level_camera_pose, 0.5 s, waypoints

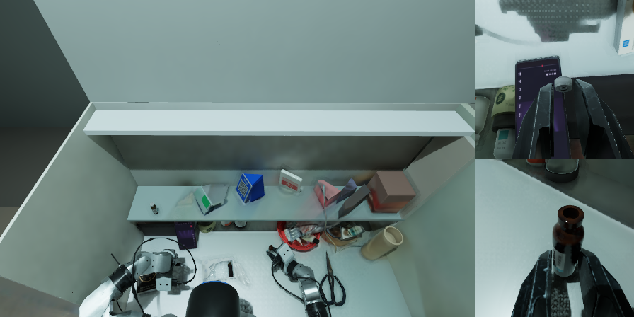R 139 961 339, -62 41 67, 74 1 67, 17. L -225 883 288, -4 92 39, -100 -6 2, 13. Camera 990, 1 76 65, 100 -1 0
R535740335438541567574501567017 L444721322496592539400494502013

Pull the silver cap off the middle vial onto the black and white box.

R536742334439542567574501567003 L427727319482589542406497466000
